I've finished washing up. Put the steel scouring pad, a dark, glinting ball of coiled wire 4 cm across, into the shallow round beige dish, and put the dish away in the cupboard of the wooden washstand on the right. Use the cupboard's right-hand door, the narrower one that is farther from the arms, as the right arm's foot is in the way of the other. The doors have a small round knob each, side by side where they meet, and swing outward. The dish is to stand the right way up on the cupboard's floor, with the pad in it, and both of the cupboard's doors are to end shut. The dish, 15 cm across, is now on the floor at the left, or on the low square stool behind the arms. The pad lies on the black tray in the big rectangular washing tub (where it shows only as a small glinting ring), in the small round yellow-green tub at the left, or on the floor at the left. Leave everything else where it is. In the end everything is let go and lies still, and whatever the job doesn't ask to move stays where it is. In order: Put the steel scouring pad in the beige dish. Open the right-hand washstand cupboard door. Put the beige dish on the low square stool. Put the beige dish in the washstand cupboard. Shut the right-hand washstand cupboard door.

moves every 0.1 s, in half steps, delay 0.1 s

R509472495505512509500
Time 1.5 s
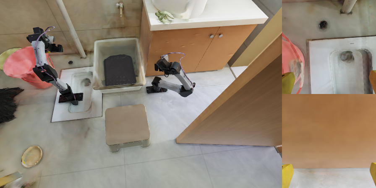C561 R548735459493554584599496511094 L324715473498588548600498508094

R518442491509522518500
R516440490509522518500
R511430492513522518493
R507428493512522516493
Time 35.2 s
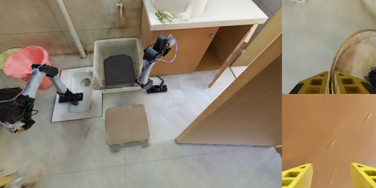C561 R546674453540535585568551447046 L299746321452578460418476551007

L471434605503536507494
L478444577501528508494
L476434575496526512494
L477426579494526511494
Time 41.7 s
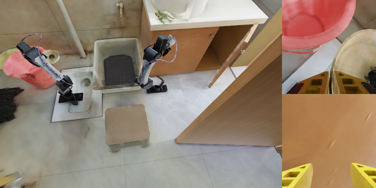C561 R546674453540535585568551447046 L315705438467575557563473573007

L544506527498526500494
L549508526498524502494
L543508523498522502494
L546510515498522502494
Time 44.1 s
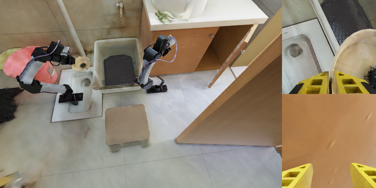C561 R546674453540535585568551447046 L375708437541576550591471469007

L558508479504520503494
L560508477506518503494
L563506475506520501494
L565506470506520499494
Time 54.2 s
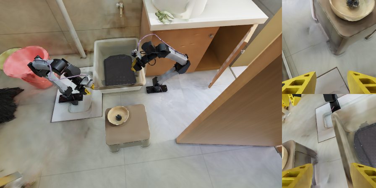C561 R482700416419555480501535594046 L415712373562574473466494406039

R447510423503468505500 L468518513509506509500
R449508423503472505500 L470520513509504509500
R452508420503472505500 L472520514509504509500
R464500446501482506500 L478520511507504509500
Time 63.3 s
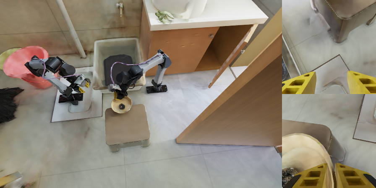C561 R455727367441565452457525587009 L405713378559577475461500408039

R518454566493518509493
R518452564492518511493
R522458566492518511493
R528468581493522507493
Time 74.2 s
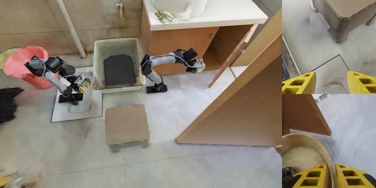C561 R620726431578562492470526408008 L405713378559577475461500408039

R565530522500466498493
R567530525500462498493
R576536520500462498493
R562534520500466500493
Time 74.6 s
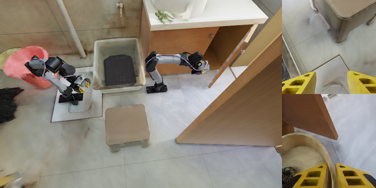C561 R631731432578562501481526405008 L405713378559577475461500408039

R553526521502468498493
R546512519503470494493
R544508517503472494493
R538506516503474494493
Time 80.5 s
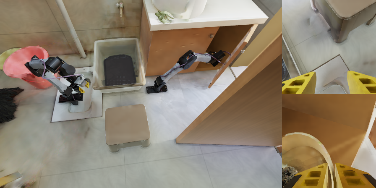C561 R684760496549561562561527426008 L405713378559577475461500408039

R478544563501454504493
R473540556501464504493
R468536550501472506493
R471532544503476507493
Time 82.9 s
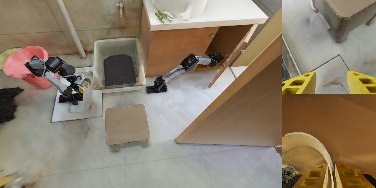C561 R682775509529559575580529447008 L405713378559577475461500408039

R498504498
R498504498
R498504498
R498504498
R498504498
R498504498
R498504498496500501533
R498504498496500501533
R498502498498500502524
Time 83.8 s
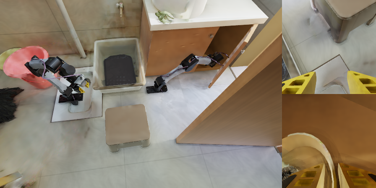C561 R681775510528560575579529447028 L405713378559577475461500408039

R505496495
R509492491
R509492495
R509472497
R506452499
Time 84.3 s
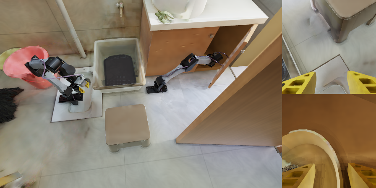C561 R680776510527562574579530447040 L405713378559577475461500408039

R506430499
R504424499
R494418473499504494500
R486420447500508490500
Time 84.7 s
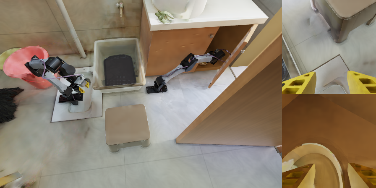C561 R681765511529560575580527447040 L405713378559577475461500408039

R480430420499514482500
R496406408502518464500
R519394420504518446500
R532396436506516436500
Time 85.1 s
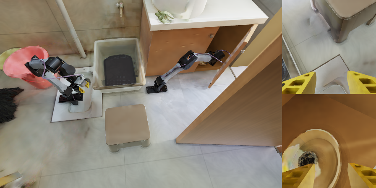C561 R676760499534561571577524442040 L405713378559577475461500408039

R517418440505512444495
R496440433503510458495
R487450429503508468500
R479444428504506472494
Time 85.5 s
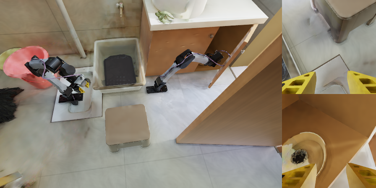C561 R675753489549553569577510437036 L405713378559577475461500408039

R468442430506502475494
R456448434505500479500
R464454456507498483500
R462460458506496485493
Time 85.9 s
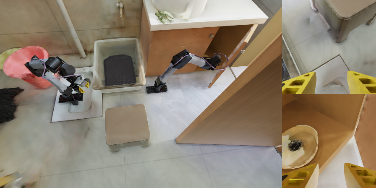C561 R669749476556550566575505434031 L405713378559577475461500408039

R456466455508496487493
R445472441508496489495
R458470455508496489500
R463466454508494487493
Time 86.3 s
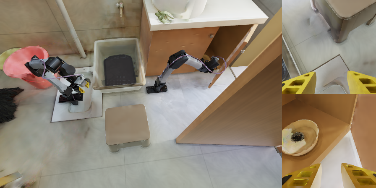C561 R662748467558548566574504433023 L405713378559577475461500408039

R461472449510494485493
R451480436510494487495
R463480450510494489500
R471476451510494487494
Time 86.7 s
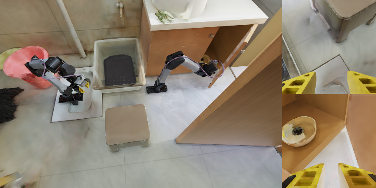C561 R657746457560545566573504431016 L405713378559577475461500408039

R472478447510492487494
R466484434512494488495
R474484447510494489500
R485484451510494487494
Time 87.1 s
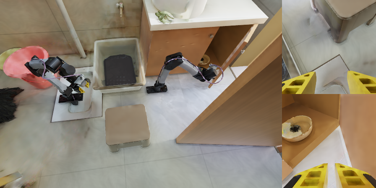C561 R654746446562541567572505430007 L405713378559577475461500408039

R496484449510492487495
R502490434512492486500
R504494448512494490500
R523498455512492490500
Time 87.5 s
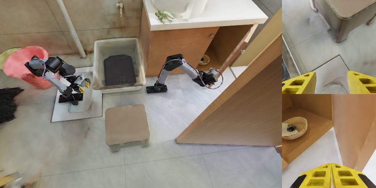C561 R653744437564536568571504430000 L405713378559577475461500408039

R541492460510490487500
R557488448510492485500
R541490456510494487500
R543494460510494489500
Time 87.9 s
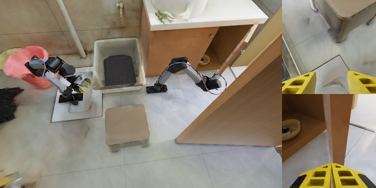C561 R660746427566531569571505430000 L405713378559577475461500408039

R552496468510492489500
R571496462512492488500
R549500469509494491500
R553502486511494494500
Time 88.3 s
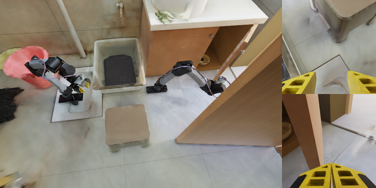C561 R670746421566526570572503431000 L405713378559577475461500408039

R561498501511492494500
R576494508511492492500
R555500511509494493500
R538504528509492497500
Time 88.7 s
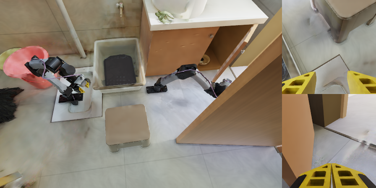C561 R680747418567522571572502431000 L405713378559577475461500408039

R527500535508492499500
R529496537507494497500
R525500534504494499500
R522504526
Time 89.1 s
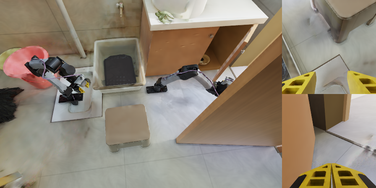C561 R684746422565520573574502433000 L405713378559577475461500408039

R524506518
R520508513
R520510511504500501500
R520512513
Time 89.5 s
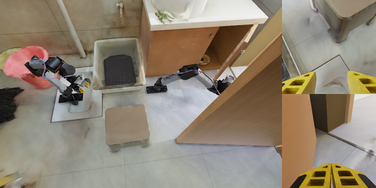C561 R686746426564519574576502435000 L405713378559577475461500408039

R520510513
R517510511
R513506506
R510504502
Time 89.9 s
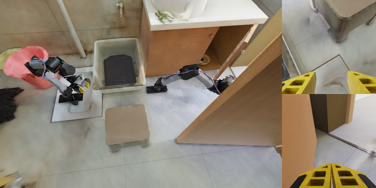C561 R688746428563519575576502435000 L405713378559577475461500408039

R510506500
R510506500
R508506499
R506508499
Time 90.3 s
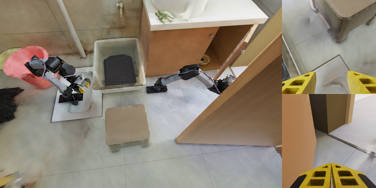C561 R688746428564518575576502435000 L405713378559577475461500408039

R504506501
R502504502
R502500502
hold
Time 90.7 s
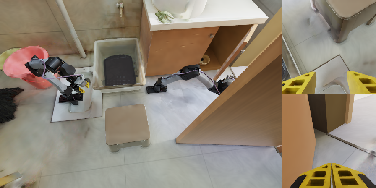C561 R689747428564518575576503435000 L405713378559577475461500408039

hold
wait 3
R482500524
R464500547
R455500558
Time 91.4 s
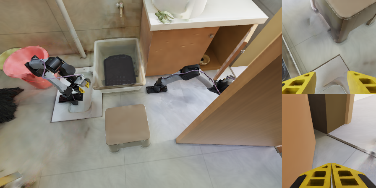C561 R688749429564519575576503435000 L405713378559577475461500408039

R440478559500494498500
R435452553498494490500
R437448543498494488500
R433454554500490490500
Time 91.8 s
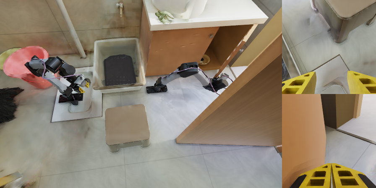C561 R680752438562521576576507436000 L405713378559577475461500408039

R431464566500488490500
R434472562501488494500
R434472571501486494500
R436472573501486494500
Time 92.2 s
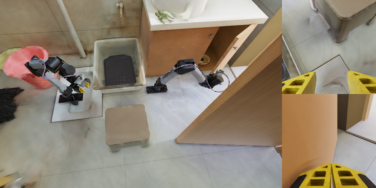C561 R672750447559520578579505439000 L405713378559577475461500408039

R441472568501488494500
R442472574501488494500
R443472578501488494500
R451474569501490494500
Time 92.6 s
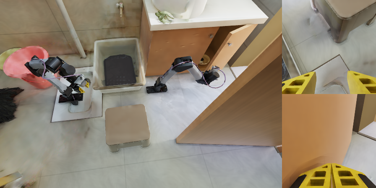C561 R665750457555520581582505443000 L405713378559577475461500408039

R452474575501490494500
R456474574501490494500
R459476568501490494500
R468476548501492494500
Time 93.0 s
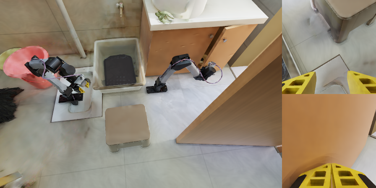C561 R660750468552521583584505447000 L405713378559577475461500408039

R472476538501494494500
R477478531501496494500
R477478533501498494500
R477478533501496494500
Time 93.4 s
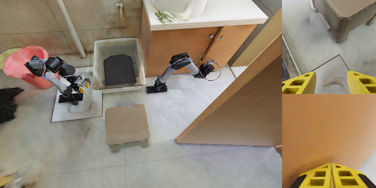C561 R657750475549520585586504450000 L405713378559577475461500408039

R477478529503496494500
R478478525503496496500
R478478523503496496500
R478480523501496496500
